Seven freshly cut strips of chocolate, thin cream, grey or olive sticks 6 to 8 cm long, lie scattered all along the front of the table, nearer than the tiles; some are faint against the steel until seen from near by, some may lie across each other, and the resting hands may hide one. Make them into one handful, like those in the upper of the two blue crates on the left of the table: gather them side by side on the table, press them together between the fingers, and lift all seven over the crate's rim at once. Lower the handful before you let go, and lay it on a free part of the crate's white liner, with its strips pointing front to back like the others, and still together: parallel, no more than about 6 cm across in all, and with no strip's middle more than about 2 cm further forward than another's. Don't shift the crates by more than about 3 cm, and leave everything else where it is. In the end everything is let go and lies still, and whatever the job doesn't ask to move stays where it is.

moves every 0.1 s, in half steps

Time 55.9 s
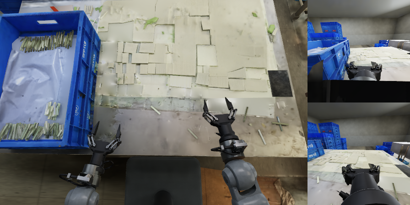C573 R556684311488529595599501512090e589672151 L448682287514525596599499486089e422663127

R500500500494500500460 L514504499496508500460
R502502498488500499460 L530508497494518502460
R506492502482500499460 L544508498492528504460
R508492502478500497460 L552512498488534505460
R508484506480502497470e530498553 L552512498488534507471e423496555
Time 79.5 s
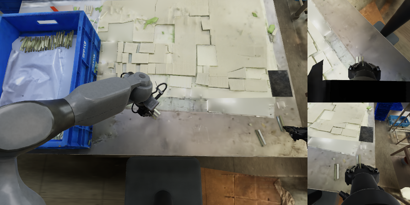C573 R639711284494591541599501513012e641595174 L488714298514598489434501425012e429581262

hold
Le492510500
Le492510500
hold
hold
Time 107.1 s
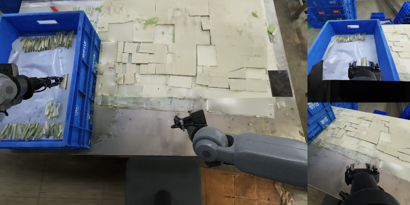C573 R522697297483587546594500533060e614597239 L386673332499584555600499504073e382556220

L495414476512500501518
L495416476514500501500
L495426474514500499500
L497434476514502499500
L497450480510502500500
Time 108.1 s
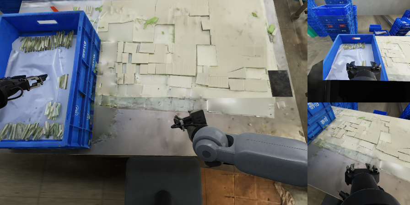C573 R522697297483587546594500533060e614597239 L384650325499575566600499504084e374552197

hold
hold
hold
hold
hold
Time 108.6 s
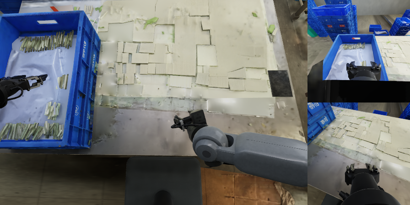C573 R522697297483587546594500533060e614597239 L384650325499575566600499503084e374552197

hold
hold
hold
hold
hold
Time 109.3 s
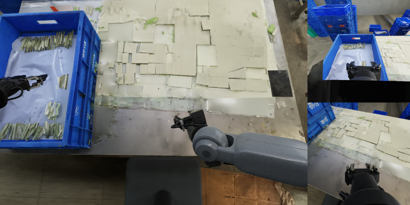C573 R522697297483587546594500533060e614597239 L384650325499575566600499503084e374552197

done
